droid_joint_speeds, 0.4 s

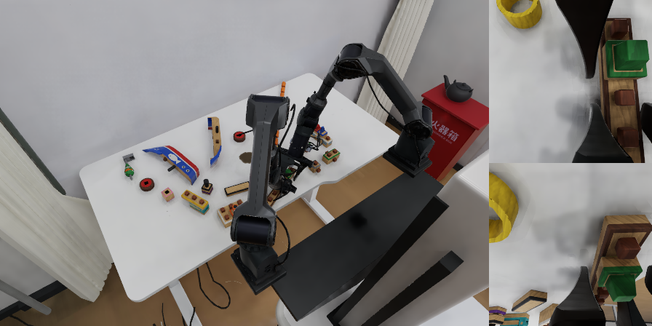R joints 34 139 -60 76 29 31, 228 -26 32, -19 45 -87, -93 -36 2, 58. L joints -43 139 -43 18 -32 6, 213 22 18, 18 -46 -87, -93 -37 1, 42. Camera -257 508 932, 53 -37 -77, -57 -82 0

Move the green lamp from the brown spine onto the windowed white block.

[0.00, 0.00, -0.01, 0.02, -0.01, -0.04, 1.00, 0.00, 0.00, 0.00, -0.01, 0.00, 0.03, 1.00]
